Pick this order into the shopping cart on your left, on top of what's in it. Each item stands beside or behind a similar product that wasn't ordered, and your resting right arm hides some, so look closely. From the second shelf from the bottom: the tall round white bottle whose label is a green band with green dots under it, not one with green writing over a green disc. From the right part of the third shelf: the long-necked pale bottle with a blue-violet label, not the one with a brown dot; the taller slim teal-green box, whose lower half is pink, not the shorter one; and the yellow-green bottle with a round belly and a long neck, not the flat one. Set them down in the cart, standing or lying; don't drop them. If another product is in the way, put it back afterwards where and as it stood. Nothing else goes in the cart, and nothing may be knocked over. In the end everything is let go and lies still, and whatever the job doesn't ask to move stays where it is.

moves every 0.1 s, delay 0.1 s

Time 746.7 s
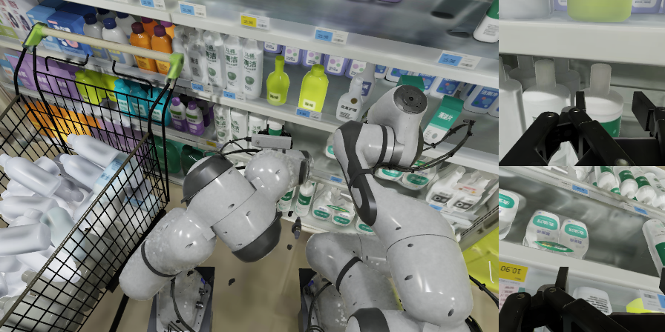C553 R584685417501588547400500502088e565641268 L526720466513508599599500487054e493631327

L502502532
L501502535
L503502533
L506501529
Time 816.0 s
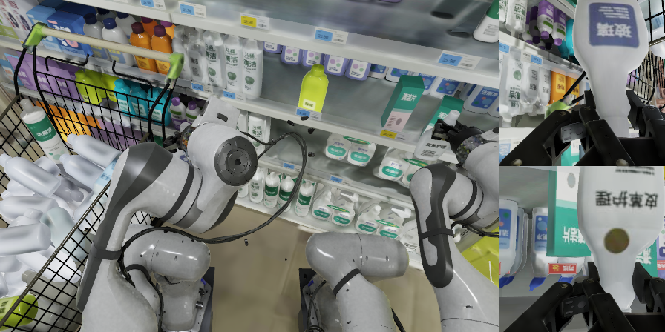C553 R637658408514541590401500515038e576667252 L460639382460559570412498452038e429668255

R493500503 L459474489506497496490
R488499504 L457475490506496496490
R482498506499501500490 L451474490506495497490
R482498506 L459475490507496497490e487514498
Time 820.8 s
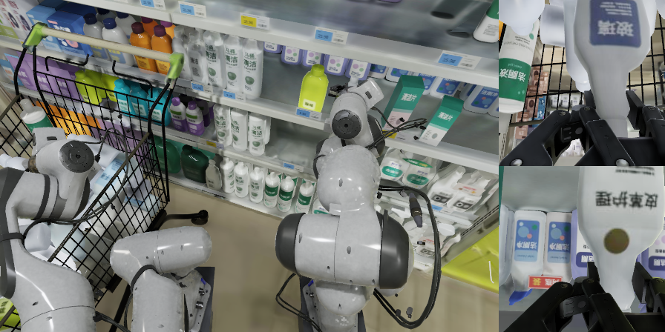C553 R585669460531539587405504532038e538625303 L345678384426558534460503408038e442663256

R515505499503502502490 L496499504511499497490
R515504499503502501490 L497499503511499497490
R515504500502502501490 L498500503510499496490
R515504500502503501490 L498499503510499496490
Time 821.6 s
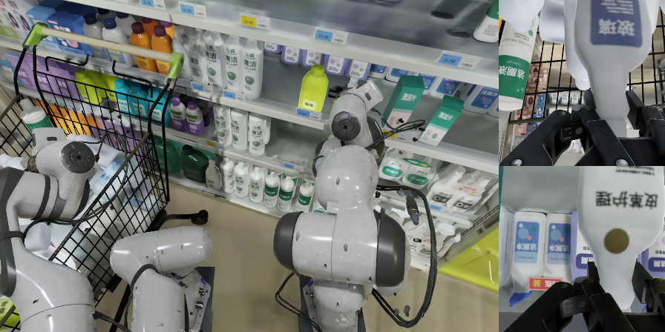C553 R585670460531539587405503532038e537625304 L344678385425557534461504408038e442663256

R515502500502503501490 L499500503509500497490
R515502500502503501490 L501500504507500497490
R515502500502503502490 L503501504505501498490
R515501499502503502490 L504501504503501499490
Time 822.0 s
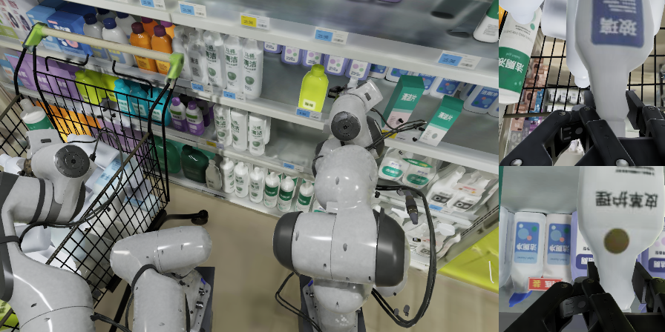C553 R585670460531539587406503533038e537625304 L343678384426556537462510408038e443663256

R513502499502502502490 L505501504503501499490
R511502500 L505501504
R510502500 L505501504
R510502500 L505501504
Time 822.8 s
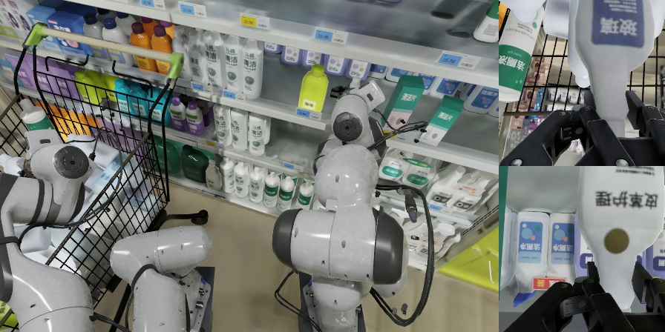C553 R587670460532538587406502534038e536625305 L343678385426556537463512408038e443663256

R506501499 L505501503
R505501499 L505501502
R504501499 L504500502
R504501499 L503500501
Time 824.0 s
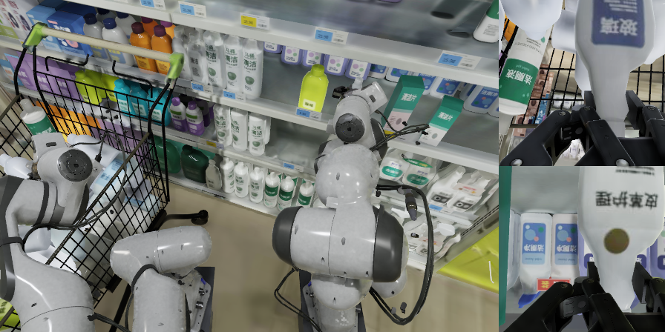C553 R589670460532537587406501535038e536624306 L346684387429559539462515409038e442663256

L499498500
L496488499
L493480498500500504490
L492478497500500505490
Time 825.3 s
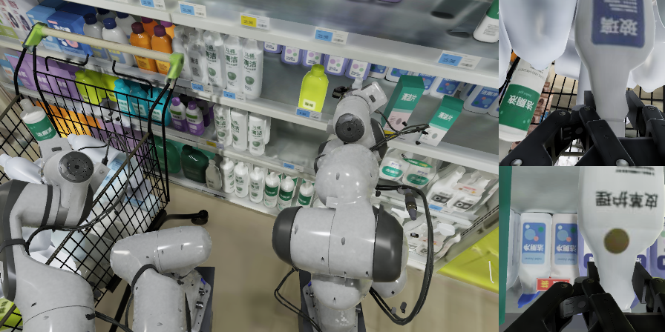C553 R589670460532537587406501534038e536624306 L350693388436566539463518409038e442664256

L497489494496502498490
L497489495496502497490
L498489495496503497490
L495486496496503498490
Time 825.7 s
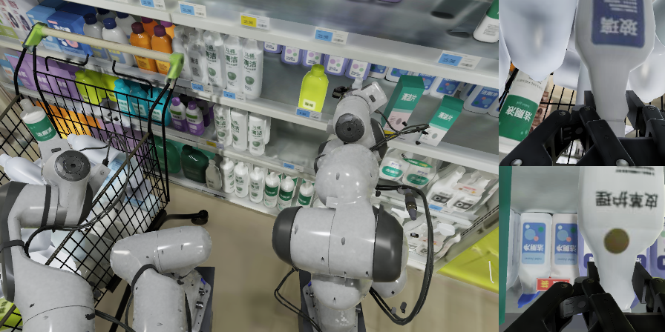C553 R589670460532537587406501534038e536624306 L352696387439570538464517409038e441664256

L493482496497502500490
L491480496498502502490
L491479496498502502490
L491480496498502503490
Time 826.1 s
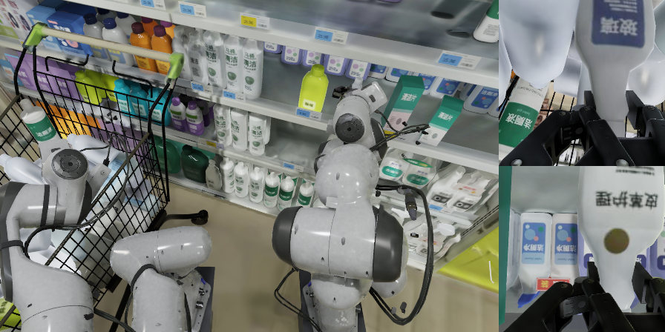C553 R589670460532537587406501534038e536624306 L353697387442572537463517409038e441664256

L491479496498502502490
L491479496498501503490
L491479496499501502490
L491479496499501503490
L491479496499501503490
L491479496499501503490
L491479496499501503490
L491479496499501503490
L492481496498501502490
L495485498
L499490499
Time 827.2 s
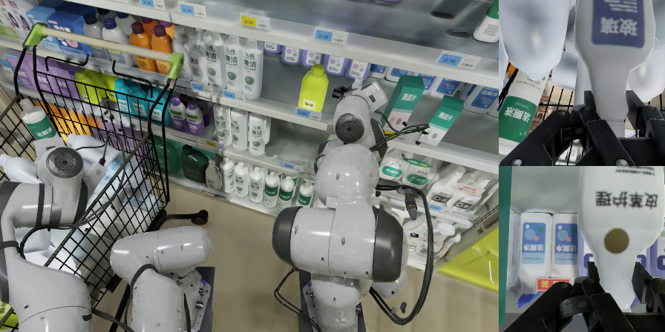C553 R589670460532537587406501534038e536624306 L350694386441572537463516409038e440664256

L501495500
L502497500
L502498499
L502497499
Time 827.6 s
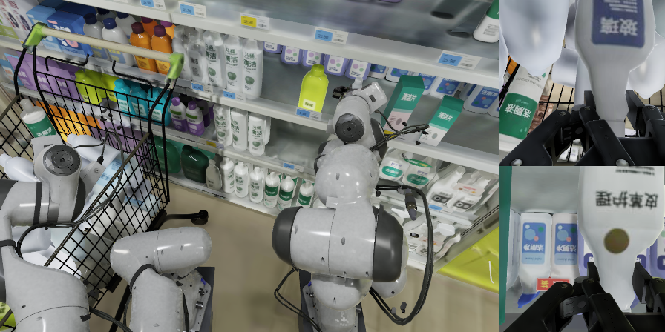C553 R589670460532537587406501534038e536624306 L350693386441572537462516409038e439664256

L501497499
L501497499
L501497499
L501497499
L501497499
L501498499
L501498499
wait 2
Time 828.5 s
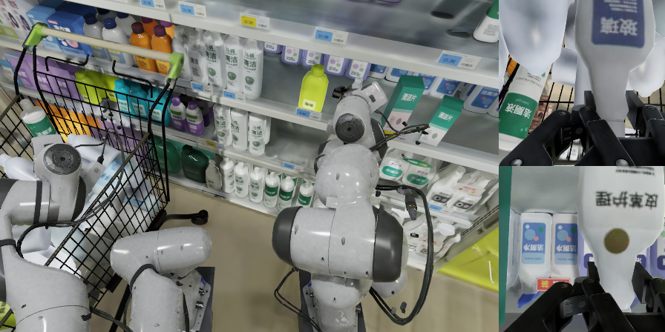C553 R589670460532537587406501534038e536624306 L350692386441572536462515409038e439663256

hold
L496502502500500495490
L491504504499500490490
L486507507498500484490
L481510509497501481490
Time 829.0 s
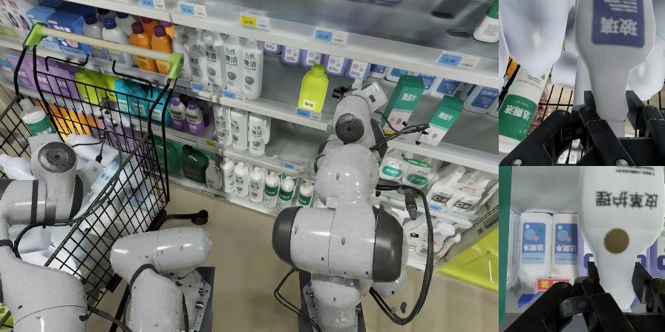C553 R589670460532537587406501534038e536624306 L350692386444575536463517409038e437663257

L478514511496501480490
L478516510496500482490
L481513508497499487490
L484513505497499489490
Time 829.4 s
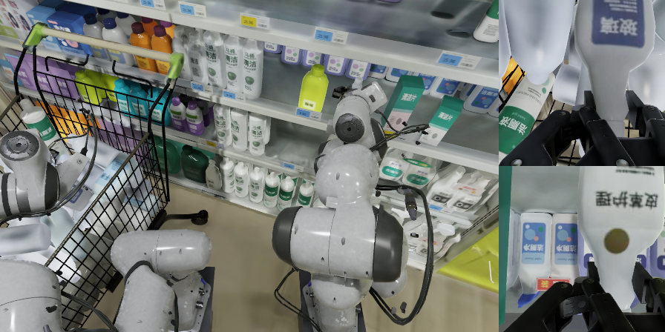C553 R589670460532537587406501534038e536624306 L346695388460584535465522409038e427659260

L486513502497499491490
L487513500497499491490
L488512500498499492490
L489512501498498492490
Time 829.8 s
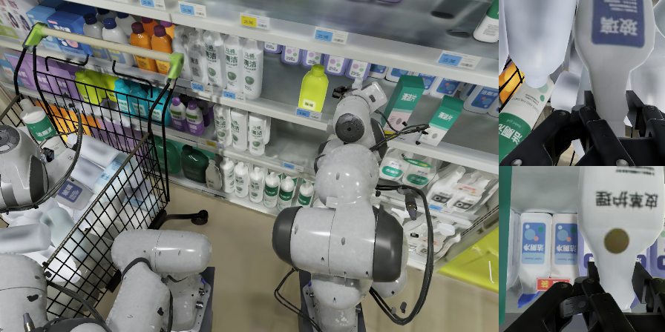C553 R589670460532537587406501534038e536624306 L344697390468588534467523409038e422656263

L490512501498498492490
L490513501497498492490
L491511500498499494490
L491509500498499496490
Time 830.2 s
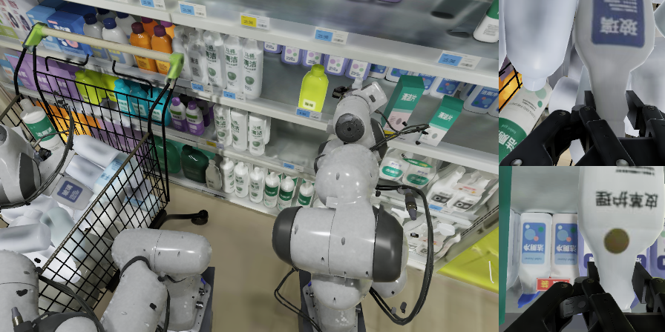C553 R589670460532537587406501534038e536624306 L343699390474591533468524408038e419655265

L493507499
L494507498
L495506497
L495507497
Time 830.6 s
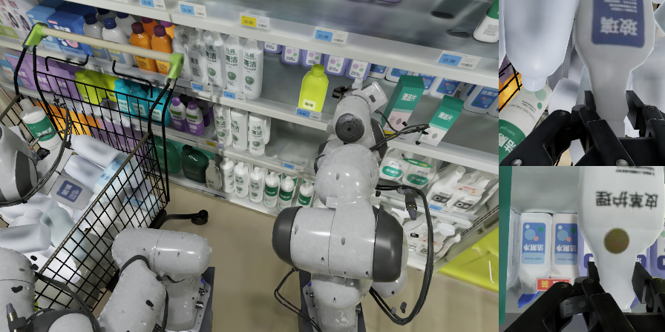C553 R589670460532537587406501534038e536624306 L342699391476591532469524408038e417654266

L495506497
L495506497
L495506497
L495507497
L495507497
L495506498
L496505498
L496504499
L497504499
L497504499
L497504499
L497504499
L497504499
L497503499
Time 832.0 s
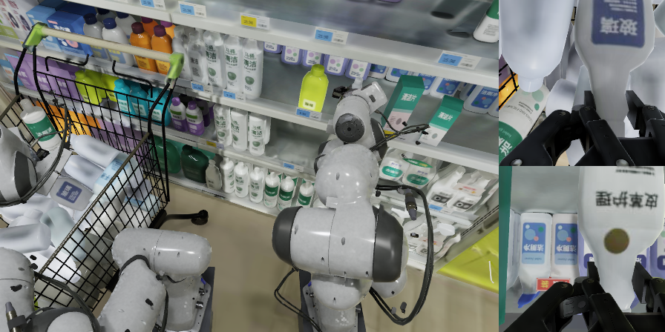C553 R589670460532537587406501534038e536624306 L341700390476592532469524408038e417654266

L497502500
L498501500
hold
hold
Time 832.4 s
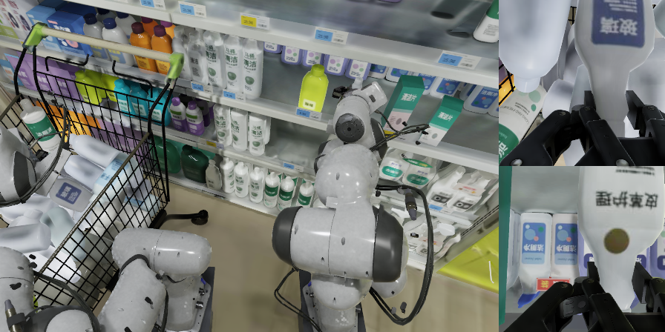C553 R589670460532537587406501534038e536624306 L341701390476592531470523407038e417653267

hold
R500500500500500501528 L501504502
R500500500500500501528 L503508503501500499490
R500500500500500501528 L504512504501500498490
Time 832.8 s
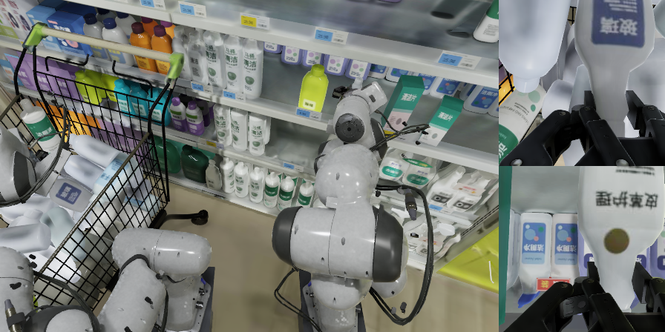C553 R589670460532537587406501534042e536624306 L341701389476592531470523407037e417653267

R499503500500500501520 L506515505501500497490
R498507498499500501511 L506514506
R498507496 L506511506
R496505491 L505507505
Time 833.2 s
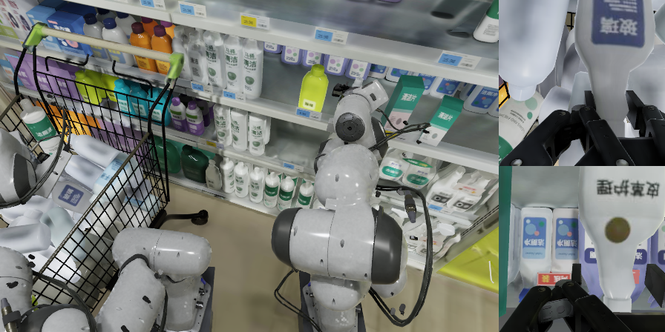C553 R589668460533536587406501535066e536625305 L341704390479593530471523407038e416653267

R494504486 L505506504
R493503483 L505506504
R492505480 L505506504
R492506477 L505506504502499500523
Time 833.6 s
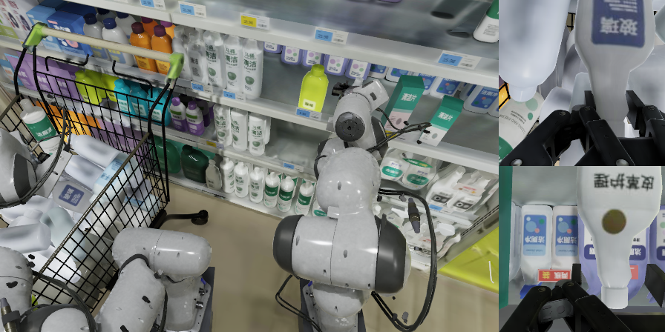C553 R588665458533536587406500535066e537626301 L341704390479593530471523407038e416653267

R492506475 L505506504502499500523
R492505474 L505506504502499500523
R492505473 L505507502501499499515
R492505473 L508498497500499499506
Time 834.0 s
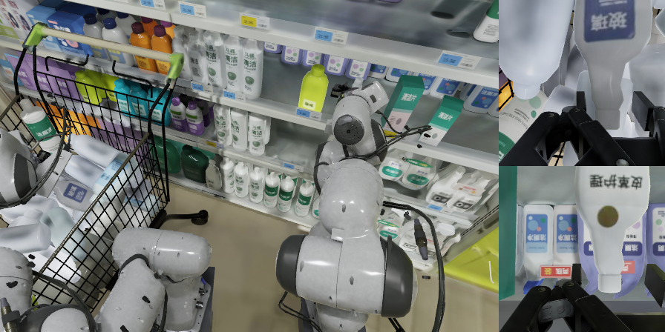C553 R586663453533536587406499535066e538629293 L341704391479592532470525408057e416653267

R492505474497499499500 L510488493
R492506474497499499500 L511477489
R491506475498499498500 L511470484
R492507476 L512464479
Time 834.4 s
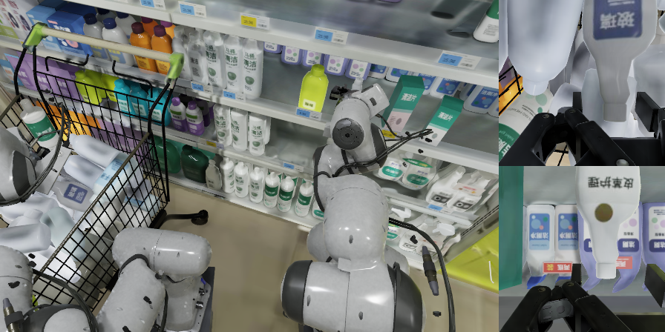C553 R583660447533536587407499536066e540634284 L342700391479592533471526408060e417653267

R494508477498499498500e513519470 L513460477
R496508479497499499500e515517473 L512463478
R498508481497499501500 L513463478e516499495
R498508482496499502500 L515463478e516498496
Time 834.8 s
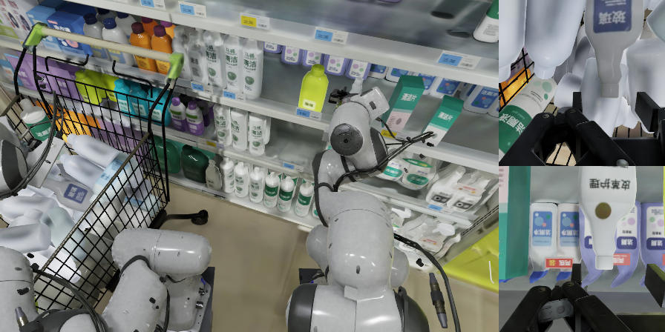C553 R582658441533536587407500536066e543639276 L345687388479592533471527408060e420653266

R499508483495499501500 L515463478497501500500
R501508483495499501500 L520464479496501501500
R503508483494499502500 L525465482496501501500
R505509484494498502500 L529468484496502501500
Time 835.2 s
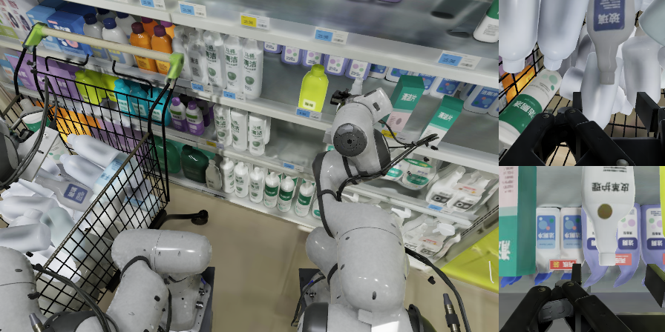C553 R582657437533539586407498537066e548643270 L349674385479592534471527408060e423651266

R508509485494498503500 L534471485496502501500
R510510486494498504500 L537474486496502502500
R510510488494498504500e527507488 L533481487496502502500
R513511489494497505500e529506490 L536484489496502502529
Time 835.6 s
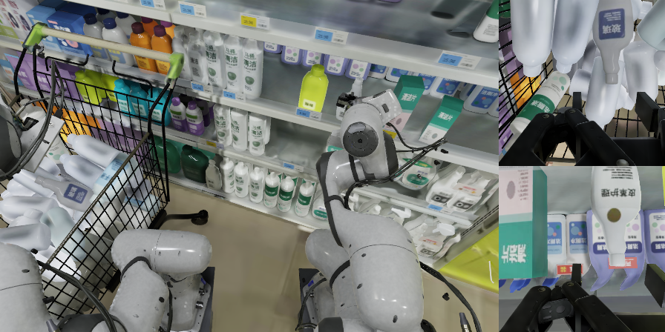C553 R585657432532543584407496537066e553647265 L358663384478591534467526409060e426651265

R516511489494497506500 L539487490496502502529
R519510489493496506500 L543487491496502503526
R521511490494496506500 L546488492496502503517e517503494
R521511491494496506500 L547491493497501504508e518504494
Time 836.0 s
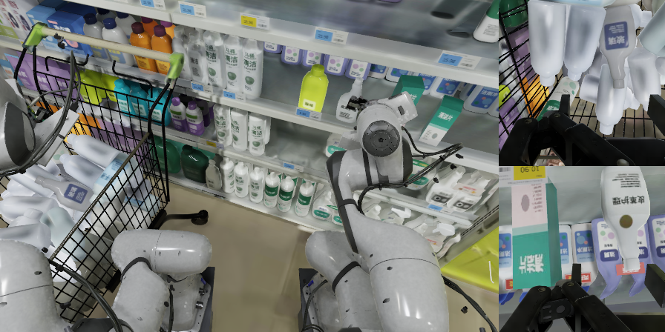C553 R591657428528548583408490537066e560650262 L369656384477591534462524411085e428651265

R520512491495496506500 L547494494497501504500
R520512492495496506500 L547498494496500504500
R520512493495496506500 L548501495496501504500
R520513493496496507500 L548502495497501504500
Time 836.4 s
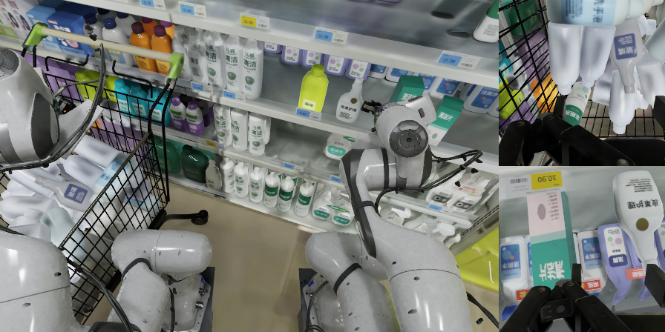C553 R598659424523553582408485536066e565652259 L384650386475590535456522413089e432650264

R520513494496496507500 L548504496497501504500
R521513494497496507500 L548505496498501505500
R520513494497495507500 L547506496498501505500
R520513495497495507500e522505498 L548507497498501505500
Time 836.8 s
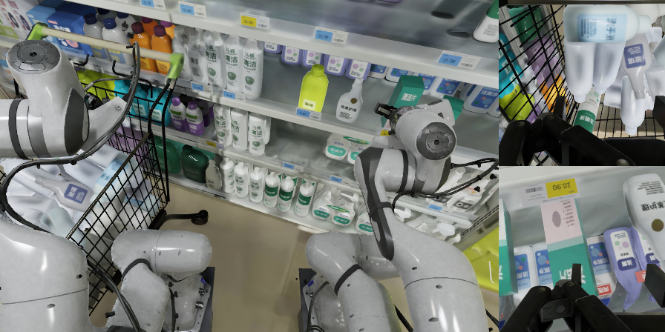C553 R606660421518555581409478536066e569654258 L398647387472589536451519415089e434650264

R520513495498495507500 L548507497498501504500
R520513495498495506500 L547508498498501504500
R520513495498495506500 L546508498498501505500e507504497
R521513495499496506500 L545509498498502505500e507503497
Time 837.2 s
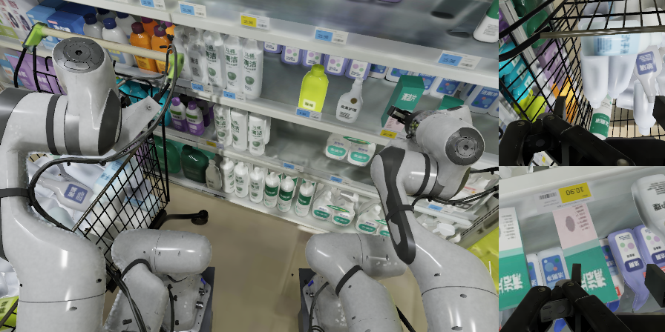C553 R613662419512557581410471534066e574656257 L413645389471588538446518418089e435651263

R521513495499496506500 L545510498498501505500
R520513495499496506500 L544510499499501505500
R520513495500495506500 L544510500499501505500
R520513495500495506500 L543510501499501505500
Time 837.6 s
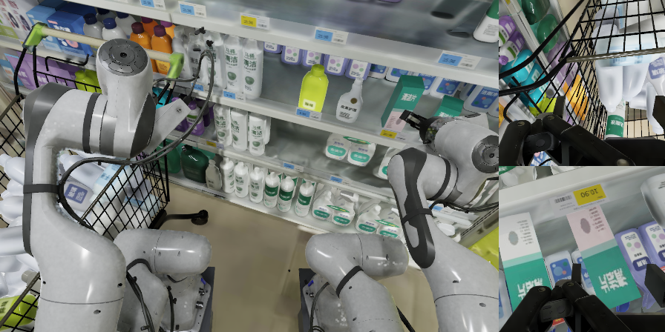C553 R621665416508557582412465533066e577659256 L429644390469586541440516421089e437651263

R520513496500495507500 L543511503500501506500
R520513496501495507500 L543511504500501506500
R520512496501496507500 L543510506500501506500
R520512496501496506500 L543510508501502505500
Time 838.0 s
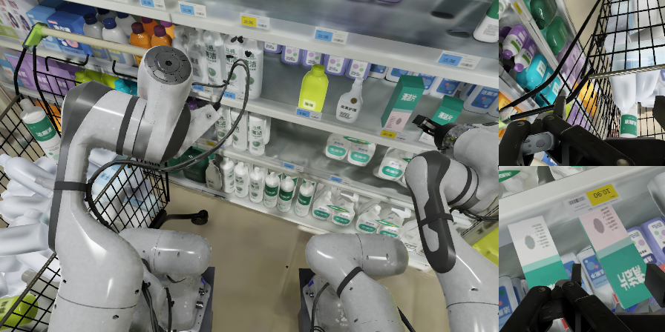C553 R628667413502556583415458530066e580661255 L443644391467583544435514425089e438650264

R520512495501496506500 L543509509501502505500
R520512495502496506500 L543507509501502505500e510490507
R521512496502496506500 L544506509501502505500e512489508
R521512496502496506500 L544506510502502505500
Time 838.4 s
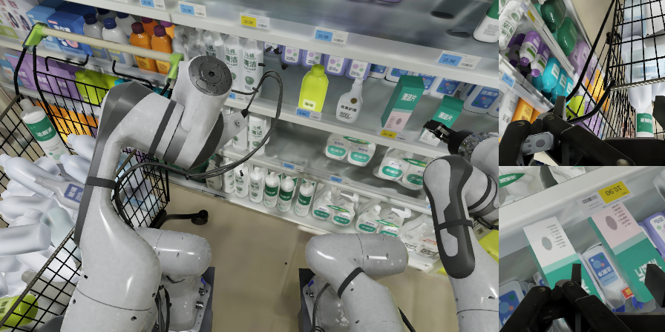C553 R636669410497553584418451528066e583664254 L458645392466581548430512430089e439649265

R520512496502496506500 L543506510502501505500
R520512496503496506500 L543507511502501505500
R521512496503496506500 L543507511502502504500
R521512496503496506500 L543507511502502504500
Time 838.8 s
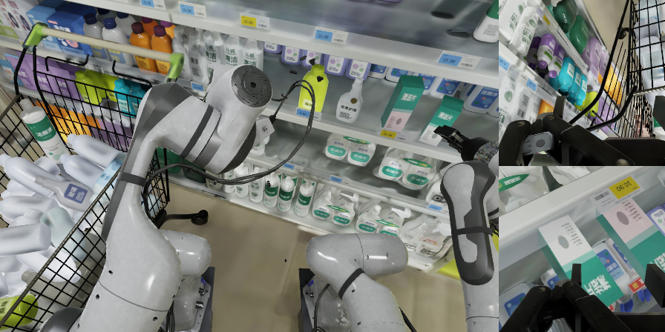C553 R643671408493550586421445526066e586667254 L473645394465578553425510435089e441646266

R521511496504496506500 L543507511503502504500
R521511496504496506500 L543508511503502504500
R521511496504496506500 L544508511503502504500
R521511496504496506500 L543509511503502504500
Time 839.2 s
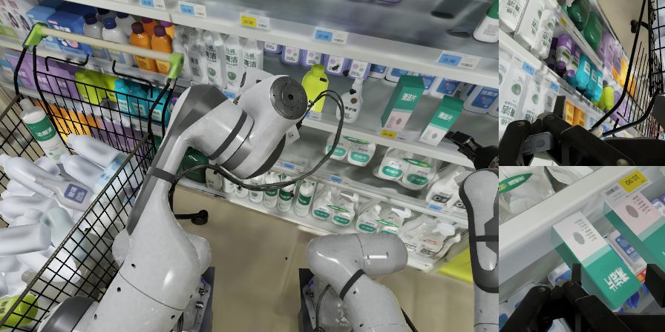C553 R650674405489546588425438523066e590671253 L488645395466574558420510441089e444643269

R521510496504497506500 L543509511503502504500
R522510496504497505500 L543509512503502504500
R519510497504497505500 L543509513503502504500
R517509497504497504500 L542508514503502504500
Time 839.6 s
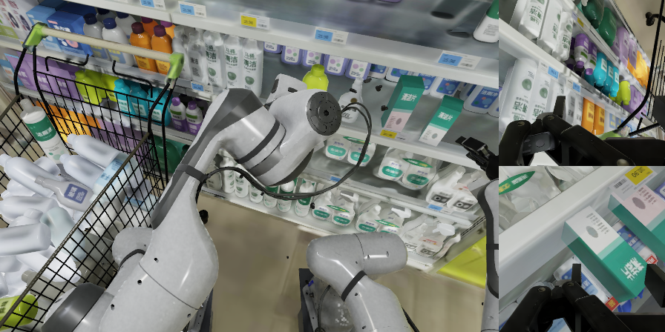C553 R657676402485541590429432519066e593675253 L503646396468570563415509447089e447640271

R515509498503497504500e511502503 L542508515503502504500e527490513
R509507501502497502500e507497504 L541508515504502504500e528492513
R505506503 L542508516504502504500
R502506505 L541509515504502503500
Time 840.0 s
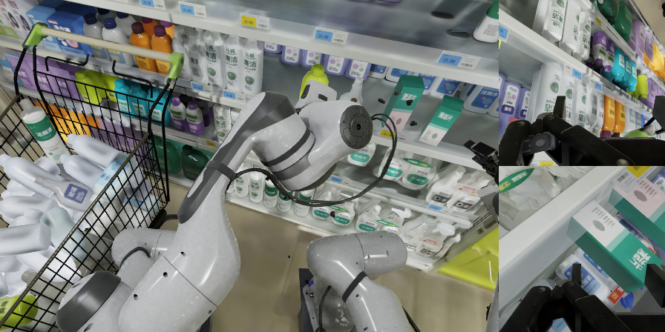C553 R661677400482536591432428515066e595677253 L518647397470567568411507454089e452638274

R500506505 L541509515504503503500
R500507505 L541509516504503503500
R500507505 L541509516504503503500
R500507505 L541508517505503503500
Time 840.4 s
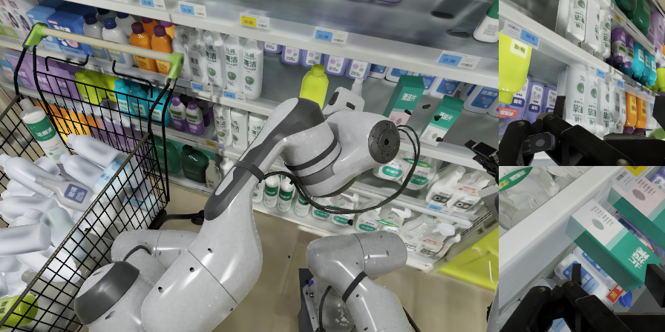C553 R661677400481536592432428514066e595677253 L533649398475563573408507462089e458636277

R501507505e500486504 L541508519506504503500
R501507504e500485504 L540507520506504504500
R502507503 L540507520506504504500
R503506502 L540507520506504504500
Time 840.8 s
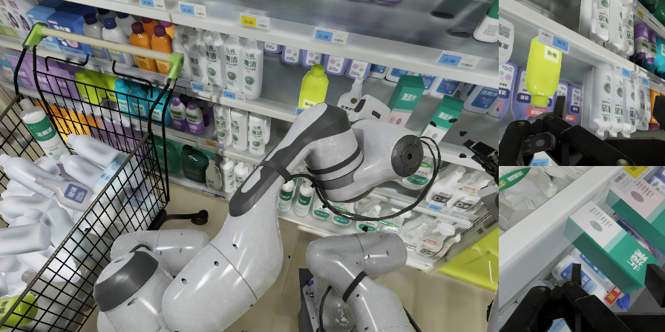C553 R661677401480535591432428513066e596677254 L548651399480559578405507471089e463635280

R503506501 L540507521506504503500e529498517
R503505501 L541508521506505503500e529500516
R503504501 L540508522506505502500
R503503501 L540508522506505503500
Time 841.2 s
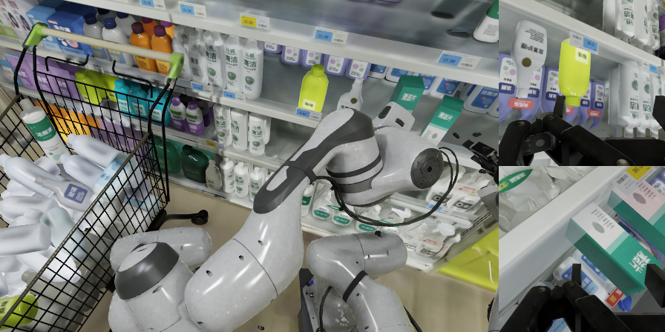C553 R661678401480536591432428513066e596675254 L563652400487555582402506480089e470635283

R502503501 L540508523506505503500
R502503501 L540509523506506503500
R502502501 L540509524506506502500
R502502501 L540510525505506502500
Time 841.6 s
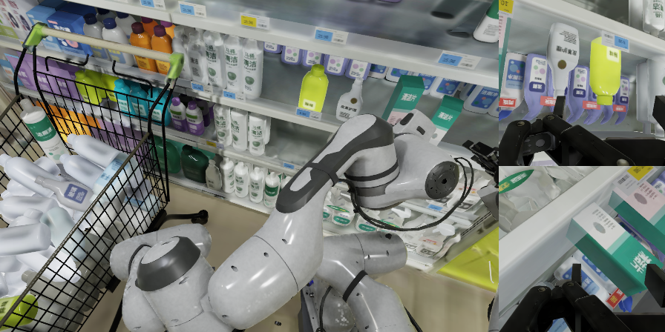C553 R661678401480537591431429514066e596675254 L577654402494551586401505490089e477637286

R502502501 L540510526505506502500
R502502501 L540510526505506502500
R502502501 L540510528505507502500
R502502501 L540511529504507503500
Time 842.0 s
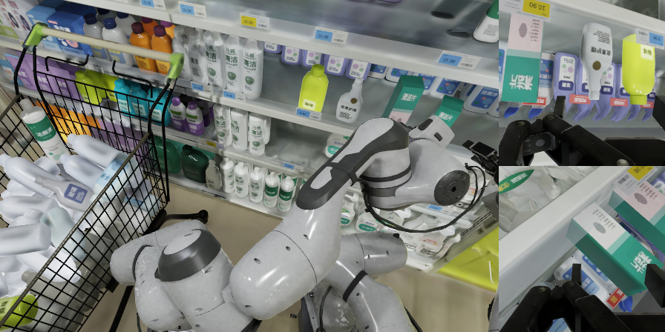C553 R661678401480537591431429514066e596675254 L592656404503546589400505501089e484638290

R502502501 L539511530504507503500
L538512533504506504500e532511525
L537513536504506504500e533514526
Re497496500 L536514538505506504500
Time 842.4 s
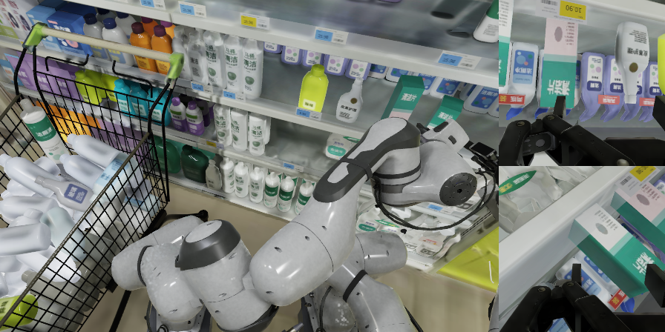C553 R661679401480538590431429515066e596674254 L606659407512544589401504511089e492641296

Re497496500 L533517543504505503500
L530519545504503503500
L519516539503501503500
L512516540502500503500
